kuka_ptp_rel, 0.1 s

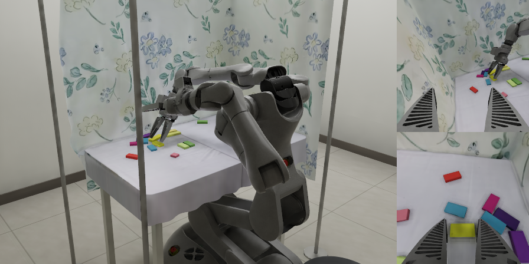R joints 27 -9 -111 -41 59 -14 69, 617 93 44, -5 57 -82, 100 10 1, 69. L joints 134 15 -151 -164 -127 60 -18, 266 317 309, 93 -4 -37, -15 -95 -26, 119. Camera -963 1163 765, 72 -61 -34, -65 -76 0

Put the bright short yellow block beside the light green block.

R: PTP_REL {A1 -0.38, A2 0.24, A3 -0.07, A4 0.40, A5 -0.05, A6 0.21, A7 -0.09}
R: GRIP(69.8)
